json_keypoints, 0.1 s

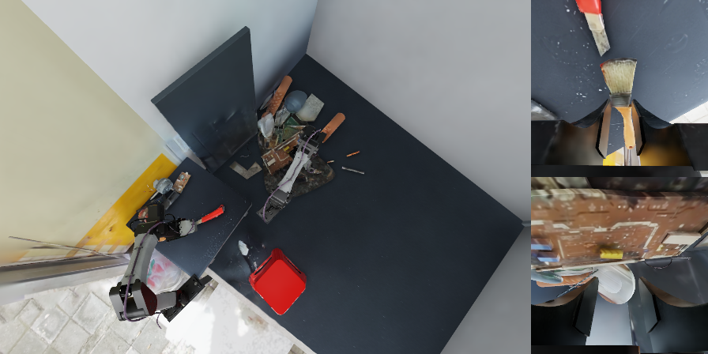R 187 -655 149, 39 5 -92, 6 99 8, 56. L 228 119 411, -19 -28 -94, -85 53 2, 28. Camera -83 -146 1524, 19 -19 -96, -70 -71 0
{"right": {"points": [140.1, -661.7, 259.0, 184.6, -693.1, 145.5, 189.0, -617.5, 151.7]}, "left": {"points": [251.0, 151.9, 524.1, 207.5, 131.4, 411.5, 248.6, 105.9, 410.6]}}

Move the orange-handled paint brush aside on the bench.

{"right": {"points": [140.1, -661.7, 259.0, 184.6, -693.4, 145.4, 189.0, -617.2, 151.7]}, "left": {"points": [253.7, 149.1, 529.9, 222.5, 120.7, 417.1, 239.6, 110.2, 416.8]}}
